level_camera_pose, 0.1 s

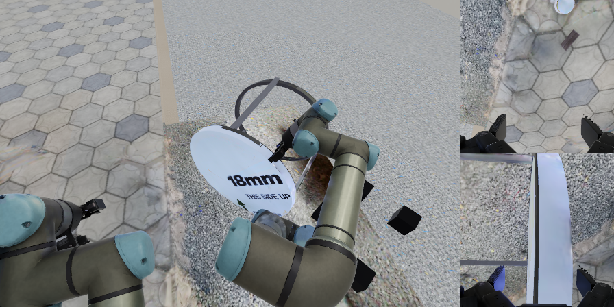R 183 746 607, -36 92 17, -51 -5 -86, 85. L -408 594 260, -27 88 39, -84 -2 -55, 88. Camera 1321, 0 77 63, 100 0 0
R546687402464592517449495414085 L398649315473588539416498445088

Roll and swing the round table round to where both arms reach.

R542686403464592518448497415080
